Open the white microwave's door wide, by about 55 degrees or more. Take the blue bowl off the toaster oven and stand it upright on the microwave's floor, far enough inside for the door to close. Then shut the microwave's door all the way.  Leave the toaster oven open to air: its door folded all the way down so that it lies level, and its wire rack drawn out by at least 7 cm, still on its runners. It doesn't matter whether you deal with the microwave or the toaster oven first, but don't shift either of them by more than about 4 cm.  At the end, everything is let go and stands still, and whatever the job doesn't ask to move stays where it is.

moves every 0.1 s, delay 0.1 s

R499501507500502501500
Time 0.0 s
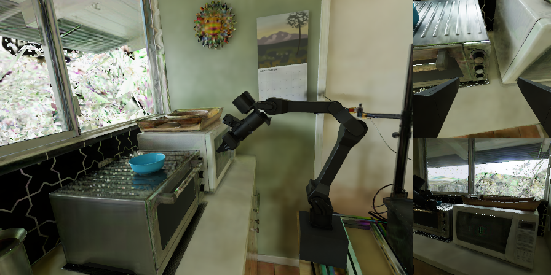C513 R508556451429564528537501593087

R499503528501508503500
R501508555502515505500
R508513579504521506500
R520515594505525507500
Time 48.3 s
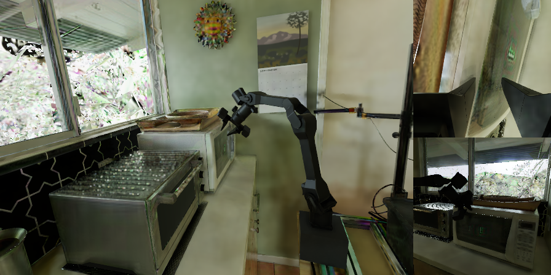C513 R517553516441567544574567498038

R508497497
R510494496
R510491496
R509489497
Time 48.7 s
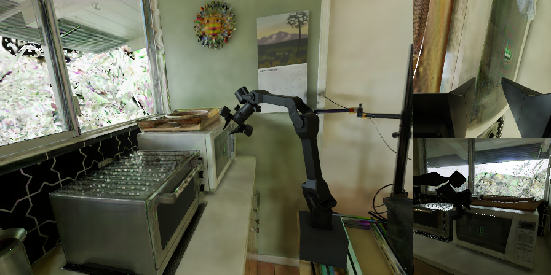C513 R521550515441567544574567497038

R505493498
R501497499
hold
hold
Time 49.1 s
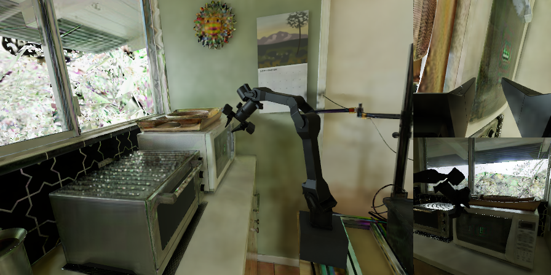C513 R522549514441567544574567498038

R498499494
R497499479500501499500
R497499460499504499500
R499499445500506499500
R505502438500507499500
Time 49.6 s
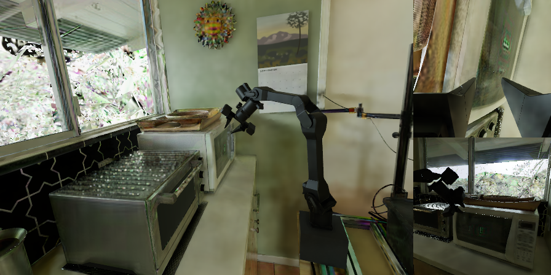C513 R521548497444568547575566494038

R511506439500508499500
R515508447501507500500
R515509460501506501500
R511507477501504501500
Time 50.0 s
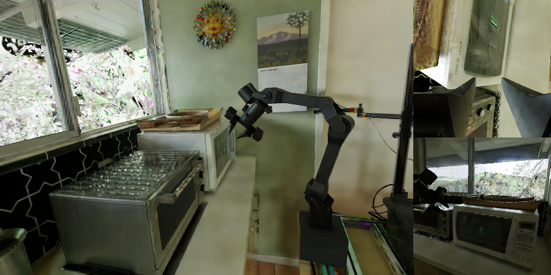C513 R526551477448567553574566488038

R505502491
R502501498
hold
hold
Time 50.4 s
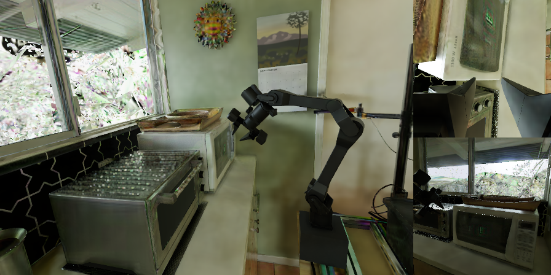C513 R527551476448567553574567488038

hold
R495501497500499501500
R484503491501497503500
R469505480501495507500
R456506467501492512500
R449507453499490515500
